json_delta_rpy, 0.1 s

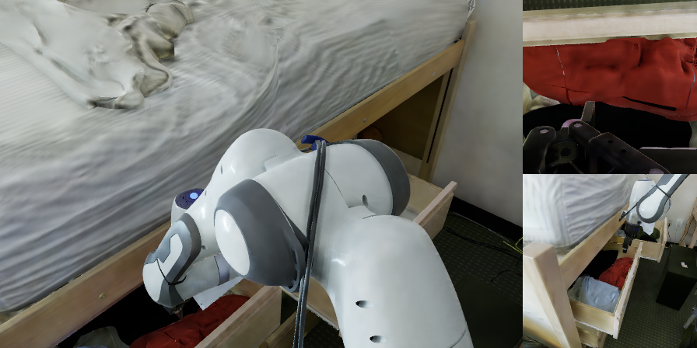R 620 50 -348, 11 4 -99, -27 96 1, 89. Camera -45 240 535, 70 -38 -60, -48 -88 0

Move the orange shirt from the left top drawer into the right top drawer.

{"arm": {"position": {"x": 3.1, "y": 1.3, "z": -16.3}, "rotation": {"roll": 0.1, "pitch": -0.2, "yaw": 0.0}}}
